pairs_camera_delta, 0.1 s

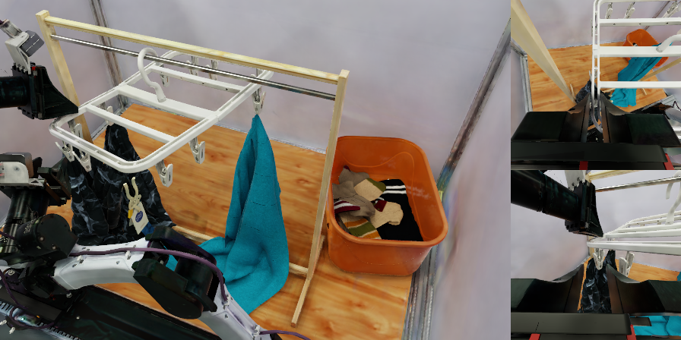R -389 -16 797, -2 -89 45, 100 0 5, 43. L -385 -135 874, 66 -21 72, 74 31 -60, 18. Camera 962, 0 -71 -70

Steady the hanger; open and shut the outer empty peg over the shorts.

R: position x=-5 y=-5 z=+2 rotation rx=+2.1 ry=+0.8 rz=-2.0 grip=-1 | L: position x=+0 y=+0 z=+0 grip=-7
